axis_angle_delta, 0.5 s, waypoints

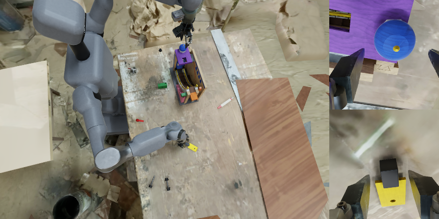R 544 -484 25, 34 -23 -91, 56 83 0, 42. L 558 132 307, 1 0 -100, -32 95 0, 66. Camera 379 -507 1088, 3 26 -96, 100 -8 1

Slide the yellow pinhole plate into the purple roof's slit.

right position: 0.4 -0.3 -1.3; rotation: -0.98 -0.11 -0.18 0.1; gripper: 4.1
left position: 0.0 0.0 0.0; gripper: 6.6
